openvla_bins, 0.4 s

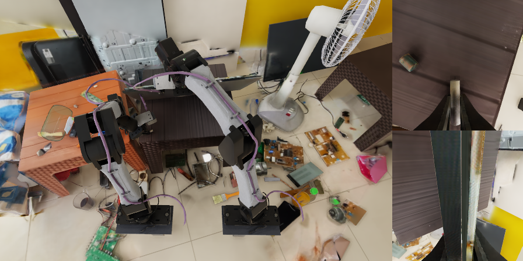R -50 -171 790, -3 -5 100, -12 -99 -5, 18. L -222 5 963, 47 29 83, 42 76 -50, 9. Camera 828, -3 -52 -85

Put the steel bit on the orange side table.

128 128 128 128 128 128 17 84 139 87 127 110 98 0
